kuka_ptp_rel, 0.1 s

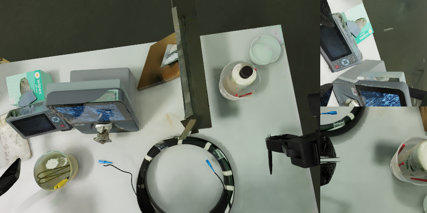R joints 73 -91 -60 -130 -129 49 -37, 290 -258 153, 16 25 -96, 24 -95 -21, 8. L joints 33 7 61 -139 1 44 -76, 263 454 209, 76 -29 -59, -36 -93 0, 92. Camera 284 -1 840, 14 7 -99, 0 -100 -7

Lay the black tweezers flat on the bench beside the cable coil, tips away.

R: PTP_REL {A1 2.60, A2 -6.95, A3 1.89, A4 3.72, A5 -6.06, A6 -4.21, A7 -4.11}
R: GRIP(0.0)
